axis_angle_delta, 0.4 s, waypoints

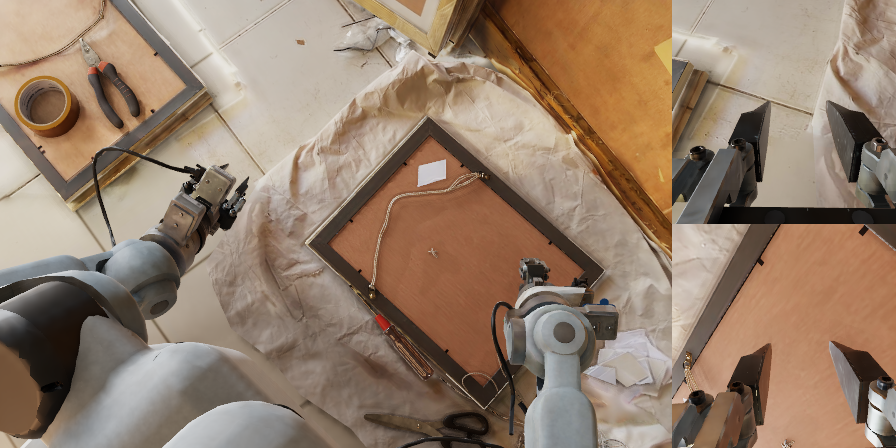R 455 -71 74, 35 21 -91, -66 -63 -40, 40. L 245 369 133, 68 22 -70, 21 -97 -11, 37. Camera 137 47 1329, 13 13 -98, 69 -72 0

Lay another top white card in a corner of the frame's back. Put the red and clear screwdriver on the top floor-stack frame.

right position: -2.1 -12.2 -0.6; rotation: -0.46 0.24 -0.85 13.9; gripper: 3.9
left position: 0.2 -8.5 -0.9; rotation: 0.03 0.12 -0.99 34.5
